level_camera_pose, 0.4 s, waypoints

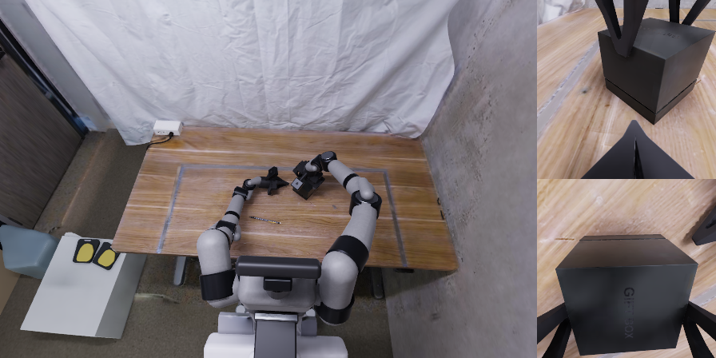R 164 1118 689, -5 100 5, -74 -7 67, 89. L 73 1169 705, 97 25 7, 7 -1 -100, 0. Camera 1196, -1 85 53, 100 1 0
R541780422495600505426493567089 L518792426597525507507499400000

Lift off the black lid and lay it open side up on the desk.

L518791428596525507507500400000
